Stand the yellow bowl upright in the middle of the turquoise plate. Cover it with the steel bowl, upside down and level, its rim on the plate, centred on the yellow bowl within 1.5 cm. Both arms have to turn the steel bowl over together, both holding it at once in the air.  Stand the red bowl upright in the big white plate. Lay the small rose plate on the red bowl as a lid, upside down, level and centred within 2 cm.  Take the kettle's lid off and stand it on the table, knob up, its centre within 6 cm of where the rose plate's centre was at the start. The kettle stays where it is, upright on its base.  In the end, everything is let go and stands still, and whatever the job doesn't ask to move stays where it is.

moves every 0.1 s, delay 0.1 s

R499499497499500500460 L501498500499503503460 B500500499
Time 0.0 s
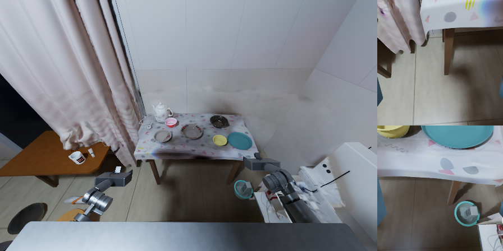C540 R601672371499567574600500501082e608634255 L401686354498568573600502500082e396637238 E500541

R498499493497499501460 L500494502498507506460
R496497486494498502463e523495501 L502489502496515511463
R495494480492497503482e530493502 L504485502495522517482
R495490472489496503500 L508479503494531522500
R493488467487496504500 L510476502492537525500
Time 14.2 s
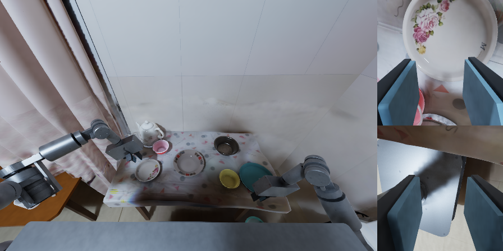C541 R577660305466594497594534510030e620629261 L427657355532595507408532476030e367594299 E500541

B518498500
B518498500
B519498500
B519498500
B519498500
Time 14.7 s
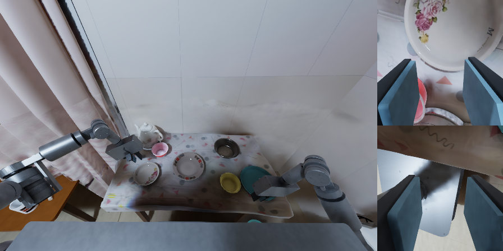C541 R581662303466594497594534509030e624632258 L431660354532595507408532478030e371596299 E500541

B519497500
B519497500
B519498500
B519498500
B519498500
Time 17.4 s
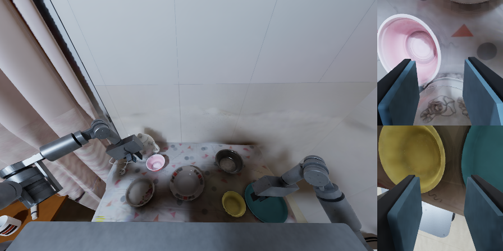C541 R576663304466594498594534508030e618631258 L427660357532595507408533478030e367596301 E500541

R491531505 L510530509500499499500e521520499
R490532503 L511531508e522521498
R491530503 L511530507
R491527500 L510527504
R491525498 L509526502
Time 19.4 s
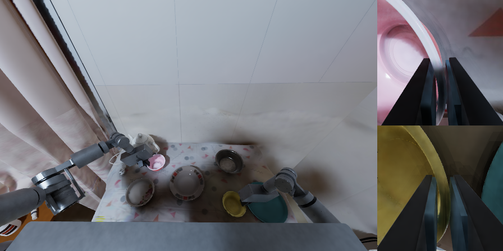C541 R568685306466594497593534509007e616634253 L434682362532594508409533477006e381606301 E500541

L500500500500500500506
R500495500 L500497494
R500489500 L501494488
R504478501 L501487483
R508468501500502500500 L502479480
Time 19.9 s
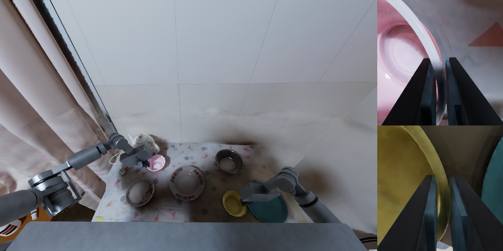C541 R568682306466594496594534509007e617633253 L435679358533594507409533477006e379607300 E500541

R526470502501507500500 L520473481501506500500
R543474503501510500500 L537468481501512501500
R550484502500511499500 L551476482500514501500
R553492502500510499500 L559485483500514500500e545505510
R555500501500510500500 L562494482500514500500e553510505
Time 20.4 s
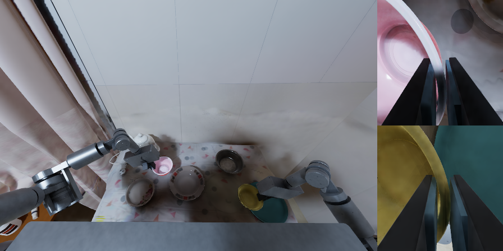C541 R587669307466594502594534495007e626630252 L451667347532595502405532493006e384606301 E500541

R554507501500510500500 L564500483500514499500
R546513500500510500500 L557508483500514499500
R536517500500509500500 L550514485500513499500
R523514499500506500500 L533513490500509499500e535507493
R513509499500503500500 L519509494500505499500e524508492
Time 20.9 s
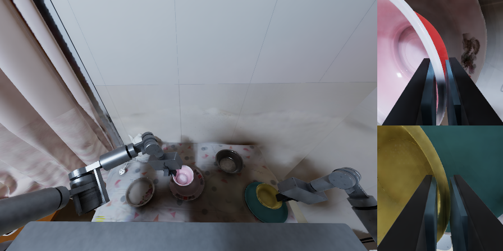C541 R610674307467594508592534479007e636626242 L480670339532594495407533516006e407608303 E500541

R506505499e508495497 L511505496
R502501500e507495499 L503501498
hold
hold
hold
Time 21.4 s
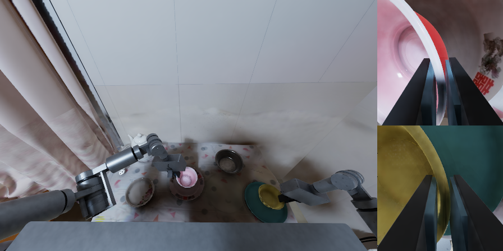C541 R613676307467594509591534478007e638625240 L484671337533594493408533519006e413609301 E500541

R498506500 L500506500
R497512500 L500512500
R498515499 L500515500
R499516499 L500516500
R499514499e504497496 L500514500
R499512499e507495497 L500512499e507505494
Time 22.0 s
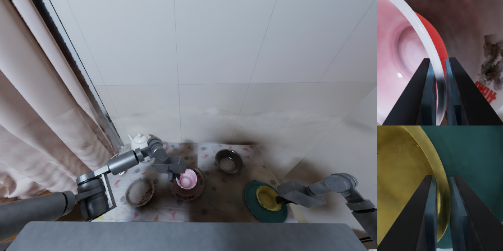C541 R612681307467594509591534477007e637626239 L484677338533594494408533519006e413611300 E500541

R501507499499500500517 L500507499500500501519e506505495
R500502499499500500517 L501503499499500500518
R500500500500500500507 L500500500500500500508
hold
hold
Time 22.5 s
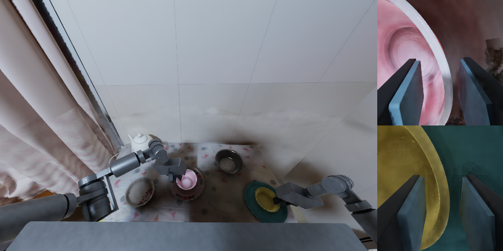C541 R612685306467594508591534477024e638625238 L484680337532594493408533519024e415612298 E500541

hold
hold
R501498500 L498495500
R502495500 L496488501
R504490499 L485480503500499499510
R505485499 L475474503500497497510
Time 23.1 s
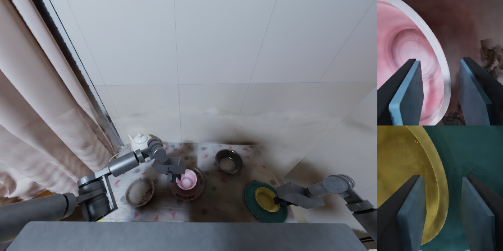C541 R613683306466594508591534477024e639624238 L482677337532594493408533519027e411613298 E500541

R507480499e515488500 L458481502501494495500
R509475499e518486500 L444490500501491494500
R512474498 L438496494500491495500
R511473499 L439496491500492495500
R508478499 L440498488500493495500
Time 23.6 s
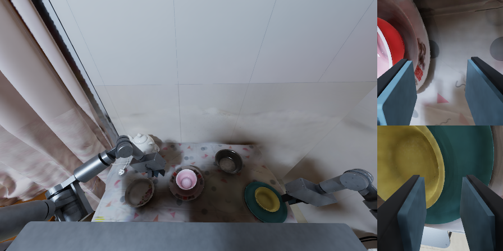C541 R617671305466594507591534477024e645619239 L457668337542591499410542508033e387618291 E500541

R507482500 L440499486500493495500
R505488500 L441501483500493495500
R503493500 L441502481500493495500
R501497500 L441506479500492495500
L443507477500492494500
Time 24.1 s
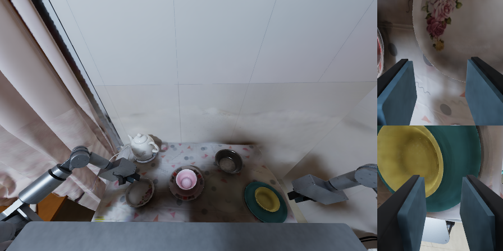C541 R619664304466594508591534477024e648616240 L429667330550586505414551497033e361620274 E500541

L452510475499493494500
L459511476498493494500
L472509482499495496500
L483507488499496498500
L493504494
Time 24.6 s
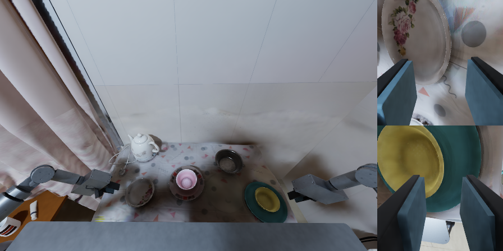C541 R619664305466594508591534477024e649616240 L405671319559580511422560485033e346617251 E500541

Re503497498 L498502499
Re503497498
hold
hold
hold
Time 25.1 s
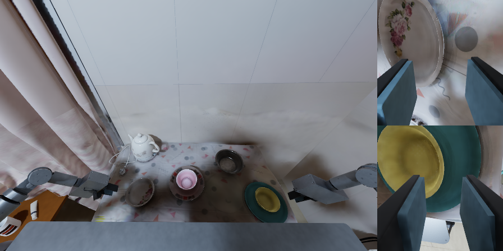C541 R620663305467594508591534477024e649616240 L403672318559580511422560484033e346617249 E500541

L503505500501500500491
L507510500500500500491
L514519499499500500494
L519526500
L520526501
L518523502
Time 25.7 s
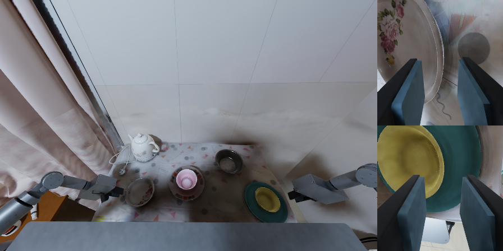C541 R620663305467594508591534477024e649616240 L410681318559580511422560484022e350621249 E500541

L514518502e506505505
L510513502e501501505
L504507501500500500491
L501502500500500500491
L500500500500500500487
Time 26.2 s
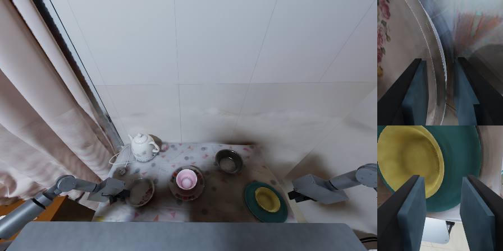C541 R620663305467594508591534477024e649616240 L415688319560580511422561484017e354624250 E500541

L500500500500500500489
L500500500500500500492
L500500500500500500495
R498499500499503501540 L500494500500500500495
R495498501498506503540 L500488500
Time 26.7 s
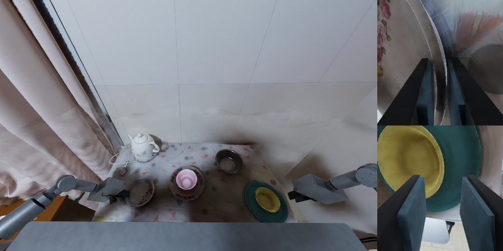C541 R619663305466594508591534476031e649616240 L415688319560579511422561484008e353624251 E500541

R490495503495511507540 L503473500498501497492
R485492504492516510523 L506460500496501494493
R479488506489522514508 L519456501485500485493
R472486507487528518500 L533455500475501475493
R467486509483529519500 L537459501469499478493
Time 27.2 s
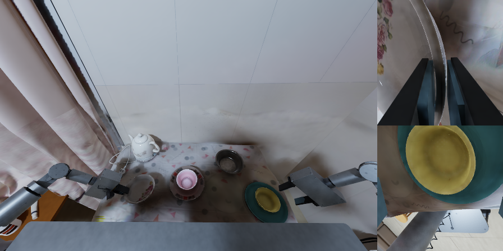C541 R611659307451587508570544444081e646618243 L422670317573569496433569472008e352619259 E500541

R464486510480529520500 L536464500464499484493
R459485511478528521500 L540466499463499486493
R458487510476526521500 L538472498462498489493
R455488511473524522500 L539471499461497491493
R454489512472522522500 L538472500461497492493
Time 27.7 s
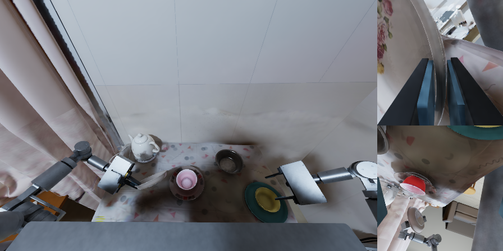C541 R593652311427568509517531406081e639624246 L440654315588534466452552430008e364617280 E500541

R452490512470520521500 L536474501460498494493
R451491511469518521500 L535475502460498496493
R451491512468515521500 L534476505460498497493
R450492511466513522500 L533478506459498498493
R451493511466510521500 L530479509460498500493e522510498
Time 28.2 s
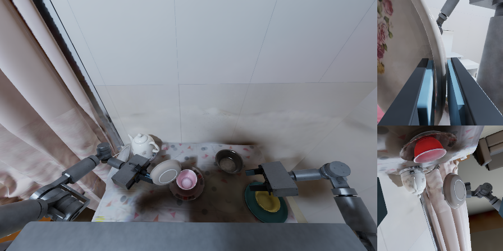C541 R567647318408539509478471407081e625631251 L459640316591496459459489409008e380617291 E500541

R451493511465508521500 L529480510460498501493e518512492
R452494511464505521500 L528482513460499502493
R452495509464503522500 L525484515461500503493
R456495509466500520500 L524486517461500504493
R459496508467497519500 L522488517460501505493
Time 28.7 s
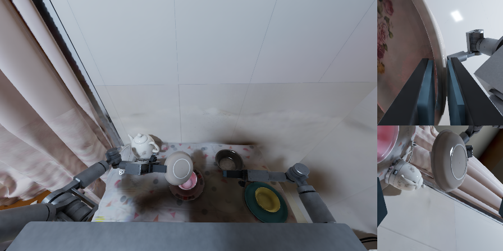C541 R539643325400501508496410458081e607636257 L476628324594473477465421449008e388621288 E500541

R467496507473497516500 L518491516464502505493
R475497505479498512500 L515494515470502504493e503505494
R484499503487499507500 L510496510480501503493e504506494
R490499502493499504500 L506497505488500502493
R495500501496499503500 L503499502494500501493
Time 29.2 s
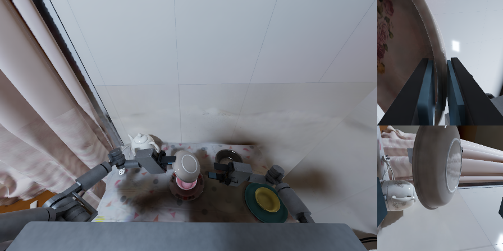C541 R525642328402481508518402495081e597635262 L484624331595472490471404497008e389623286 E500541

hold
hold
hold
hold
R494499501
R488498502
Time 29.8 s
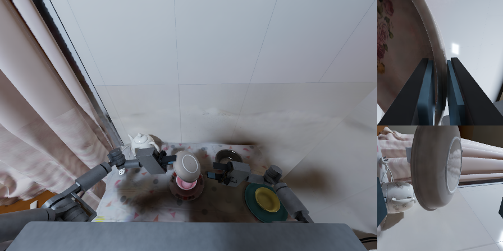C541 R524642328403479508521402499081e595635264 L485624332596473492473404503008e388623286 E500541

R478496503
R470494504
R473492502
R477492501
R487492501
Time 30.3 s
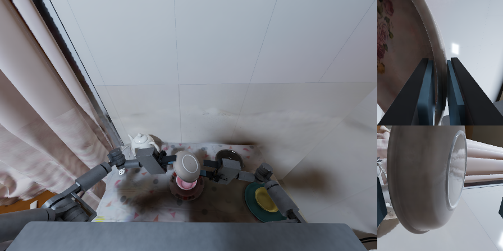C541 R512639330403479509521402499081e589634265 L485624332596473492473404503008e388623286 E500541

R496492500
R499496500
Re506500500
Re506500500
hold
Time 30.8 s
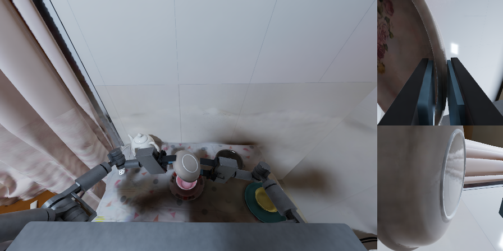C541 R509636330403479508521402499082e588634265 L484624332596472492472404502008e388623286 E500541

hold
hold
L500500501500500500514
L500500501500500500511
L500500500500500500507
hold
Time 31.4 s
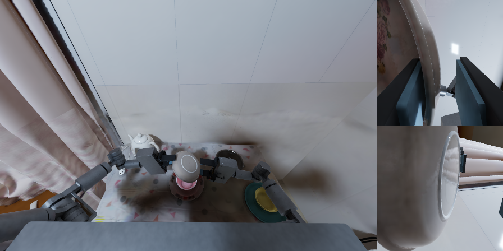C541 R509636330403479508521402499082e589634265 L484624332596472492472404503019e388623286 E500541

hold
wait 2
R500501500500500498500 L500504500500500501500
R500503501500500497500 L500507501500500503500
R501506502500500495500 L499513502501500506500
R501508502499500493500 L497518503501500509500
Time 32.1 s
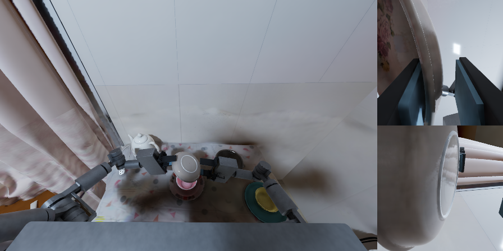C541 R509637331402482508517402498082e589634265 L485627332597475492475403503019e388623286 E500541

R500510503499500491500 L497523504501500511500
R500512503499500490500 L497526503501500512500
R500512503500500489500 L497527504501500512509
R500513504500500488500e513498504 L497528504501500513509
R499512503499500489500e512497505 L499527504501500513509
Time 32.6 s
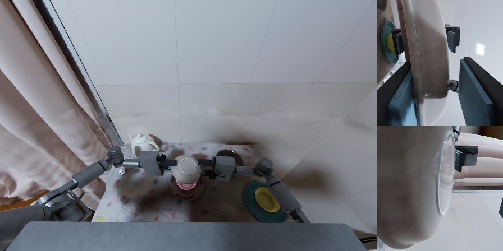C541 R509643333400501509499400500082e592634265 L483640334600497491497400500026e384620288 E500541

R499513503499500489500 L500527503501500513506
R498510503500500491500 L501524503500500511508e502499502
R498509503500500492500 L501520503501500509506e504500502
R498507502499500494500 L501513502501500506509
R499504501500499497500 L500509501500500504507
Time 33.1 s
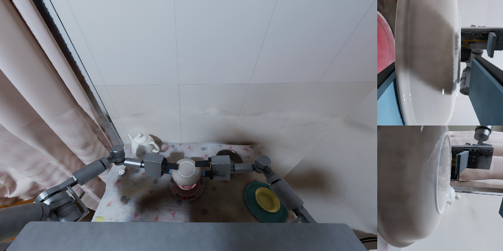C541 R508649334402519509481402502082e596633267 L483653336598518492518402499041e383619290 E500541

L501505500
hold
hold
hold
R500502500 L499503501501500509500
R500505500 L499505501501500517500
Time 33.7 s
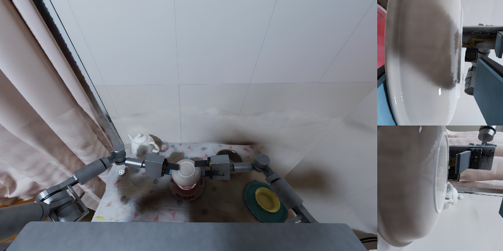C541 R508650335402521508480402502082e596632268 L484655336598520492520402499045e384618291 E500541

R500509500 L496505500501501510508
R501513500 L494507500501501503508
R501517501 L496512501500500501510
R501519501 L500514500500500500507
R500521500 L502517500500500500509
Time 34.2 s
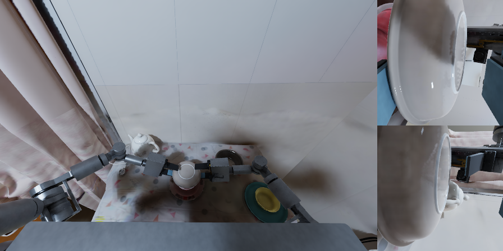C541 R509657335403521508479402501082e595632268 L482659337593536492536407497059e380614294 E500541

R500521500 L502518500500500500506
R499521500499500496500 L502516501500500499509
R497521500499501492500 L502515500500500499507
R497519500499500491500 L502513500500500499509
R497517499499499492500 L501512500500500499506
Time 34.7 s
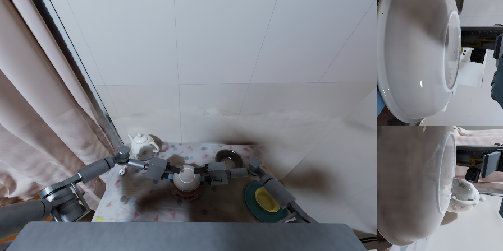C541 R508668335405529509472404502082e593631270 L483668337593535492535406497075e386617293 E500541

R498512499500500495500 L501509500
R499506500 L500506500
R499503500 L500503500
hold
hold
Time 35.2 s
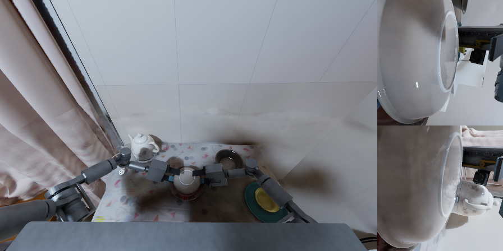C541 R508673335407535508466406503082e592631270 L483672336594534492534406497079e389617293 E500541

hold
R505499499 L496498501
R510497499 L491497501
R514494500 L486495501
R516493499 L483493501
R519490499 L480490502
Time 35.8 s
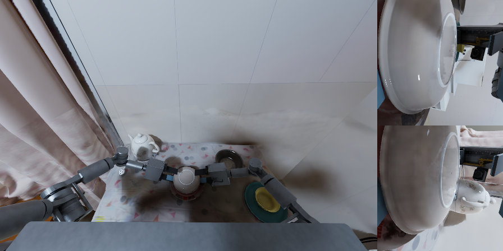C541 R512670335406534508466406502082e595631269 L479670337594534492534406496079e386617293 E500541

R522486499 L478486502
R518488499 L482488501
R512493499 L488493501
R506497499 L494497501
L498499501
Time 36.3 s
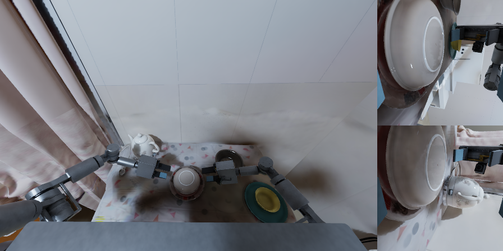C541 R520665334406534508466406502082e602632267 L470664338594534492534406496079e377615292 E500541

hold
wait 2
R501493500 L499498500
R502486500 L499495500
R514483503512496496495 L497487500
R524482504524492492495 L495482500
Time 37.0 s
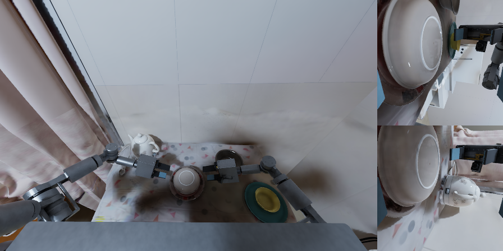C541 R520661334406534508466406503082e603632267 L470663338594534492534406497079e376615292 E500541

R534487507535487489493 L490478500
R542492509543484486493 L485475501
R549495511545482485493 L485478502
R551496511544480484493 L487482502
R553498513543478483493 L491488501
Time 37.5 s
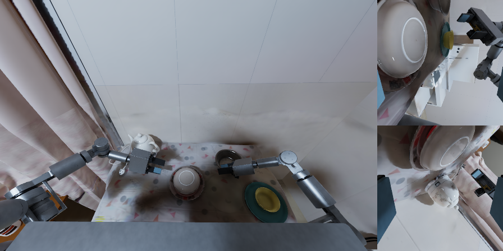C541 R542655338414549513457445428067e618628267 L464651338594534492534406497079e367610291 E500541

R552500514542477483493 L494494500
R551502514541475482493e520488503 L497497500
R551504514539474481493
R547507514537473481493
R546510514536471480493
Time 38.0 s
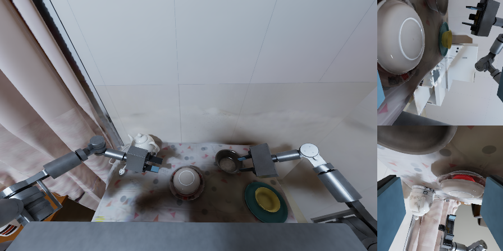C541 R568655344425563520492520402054e629621268 L462648338594534492534406497079e365608291 E500541

R541513514535469479493
R535515514533469479493
R527515511527473482495
R519514508521478485500
R512511506514485490500
